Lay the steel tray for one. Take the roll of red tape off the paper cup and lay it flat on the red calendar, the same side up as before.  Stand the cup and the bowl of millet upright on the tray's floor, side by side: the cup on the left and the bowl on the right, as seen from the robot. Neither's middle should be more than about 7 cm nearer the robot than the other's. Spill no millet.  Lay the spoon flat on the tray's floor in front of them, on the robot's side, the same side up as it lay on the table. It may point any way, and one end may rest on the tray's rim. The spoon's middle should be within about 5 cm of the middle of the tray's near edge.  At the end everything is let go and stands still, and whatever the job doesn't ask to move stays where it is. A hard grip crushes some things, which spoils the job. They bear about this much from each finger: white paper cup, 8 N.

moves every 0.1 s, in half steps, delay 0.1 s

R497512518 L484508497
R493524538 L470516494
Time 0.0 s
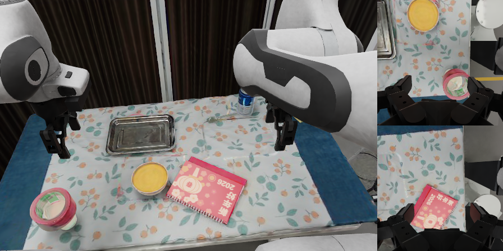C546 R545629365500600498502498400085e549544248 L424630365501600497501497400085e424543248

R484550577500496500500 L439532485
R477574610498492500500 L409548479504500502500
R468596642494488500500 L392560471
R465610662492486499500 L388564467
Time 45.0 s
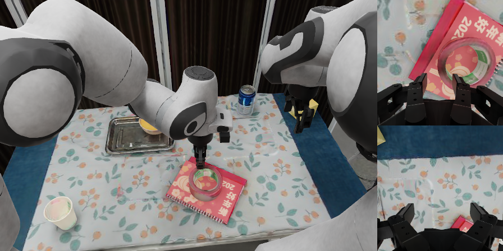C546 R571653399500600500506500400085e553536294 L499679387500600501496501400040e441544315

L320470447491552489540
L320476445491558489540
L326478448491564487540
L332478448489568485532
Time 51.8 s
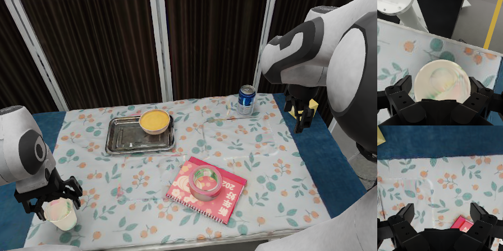C546 R571653399500600500506500400085e553536294 L402687349510596475406501467085e418536292

L492502501
L494502500500500502488
L496502498500500500488
L496502498500500500489
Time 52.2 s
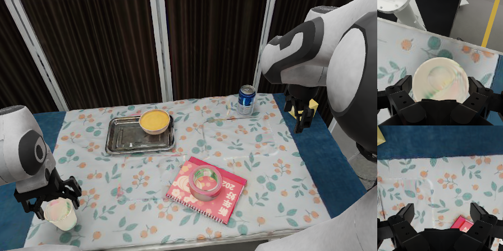C546 R571653399500600500506500400085e553536294 L401687349508597475405500467079e418536292

hold
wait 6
L500488500
L500474500
L502454500
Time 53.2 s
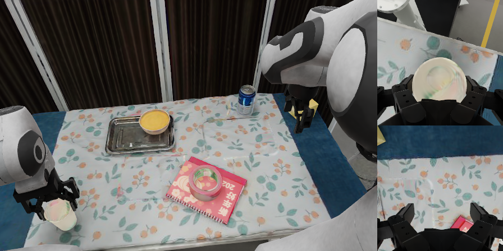C546 R571653399500600500506500400085e553536294 L400687349508597475406500467073e418536292

L504438500
L504434500
L504440502
L504456502
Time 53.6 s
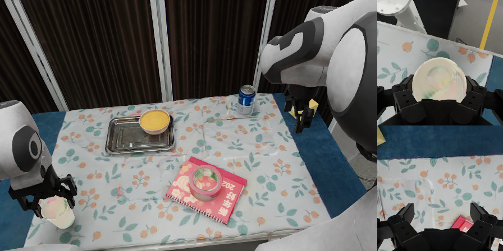C546 R571653399500600500506500400085e553536294 L400682349508597476405500468073e419536286

L504472502
L504482500
L506488498
L506490498
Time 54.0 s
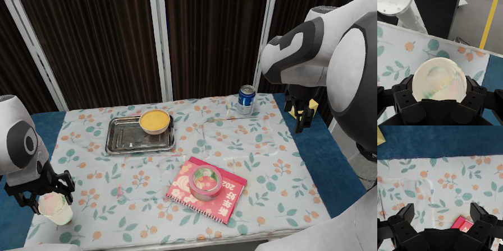C546 R571653399500600500506500400085e553536294 L400679349508597477405500468073e419535282

L506490498
L504490500
L502490502
L500490504
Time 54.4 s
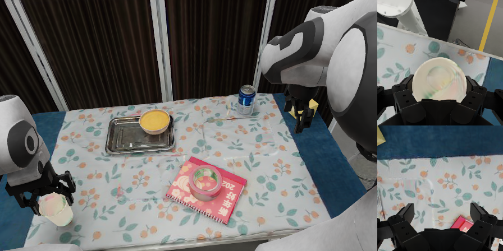C546 R571653399500600500506500400085e553536294 L401678348508597475405500468073e420535281

L500494506
L500496504
hold
hold
